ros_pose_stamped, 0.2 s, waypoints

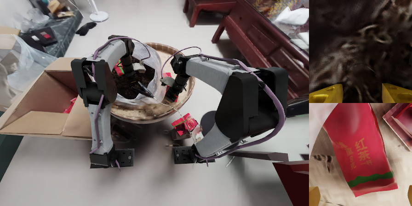R 331 -134 486, 0 5 -100, 79 -61 -3, 82. L 472 134 479, 3 0 -100, -92 -38 -3, 36. Camera 49 8 981, 42 -4 -91, -4 -100 2
right_pose: {position: {x: 0.3311, y: -0.1336, z: 0.4857}, orientation: {x: -0.897, y: -0.441, z: -0.011, w: 0.023}}
right_gripper: {position: 0.0815}
left_pose: {position: {x: 0.4715, y: 0.1344, z: 0.4786}, orientation: {x: -0.830, y: 0.557, z: -0.012, w: 0.008}}
left_gripper: {position: 0.0362}

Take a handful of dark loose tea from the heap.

right_pose: {position: {x: 0.3390, y: -0.1317, z: 0.4629}, orientation: {x: -0.902, y: -0.430, z: -0.030, w: 0.019}}
right_gripper: {position: 0.0801}
left_pose: {position: {x: 0.4730, y: 0.1334, z: 0.4592}, orientation: {x: -0.830, y: 0.557, z: -0.013, w: 0.008}}
left_gripper: {position: 0.0356}
